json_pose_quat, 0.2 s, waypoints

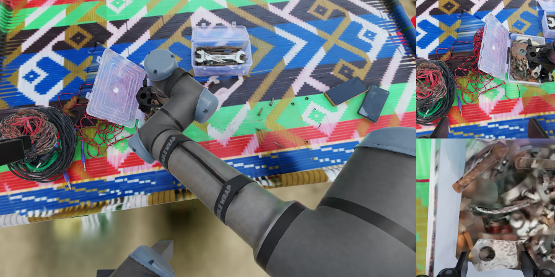R 579 152 27, -1 0 -100, 100 5 -1, 61. L 372 373 423, 48 2 -88, 0 -100 -2, 88. Camera 277 49 743, 29 -1 -96, -1 -100 1
{"right": {"position": [0.579, 0.152, 0.027], "rotation": [0.002, -0.691, -0.723, 0.002], "gripper": 0.061}, "left": {"position": [0.372, 0.373, 0.423], "rotation": [0.013, -0.969, 0.001, -0.245], "gripper": 0.088}}

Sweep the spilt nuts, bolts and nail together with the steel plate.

{"right": {"position": [0.580, 0.152, 0.029], "rotation": [0.003, -0.691, -0.723, 0.001], "gripper": 0.060}}
